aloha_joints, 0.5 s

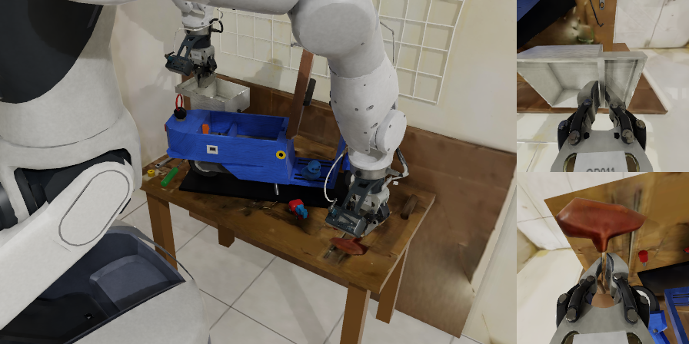R joints -13 -60 -59 -55 -141 -9 -31, 439 -352 42, 3 -7 -100, -12 99 -7, 4. L joints -4 -76 70 -68 96 -16 27, 459 256 166, 1 -1 -100, -28 96 -1, 8. Camera -219 -780 684, 54 64 -55, 76 -65 0
[-0.061, -1.330, 1.218, -1.182, 1.679, -0.274, 0.473, 0.07, -0.234, -1.054, -1.026, -0.958, -2.457, -0.155, -0.548, 0.04]

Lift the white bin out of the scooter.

[0.168, -1.395, 1.210, -0.922, 1.681, -0.226, 0.489, 0.00, -0.335, -1.104, -1.014, -0.790, -2.441, -0.097, -0.581, 0.00]
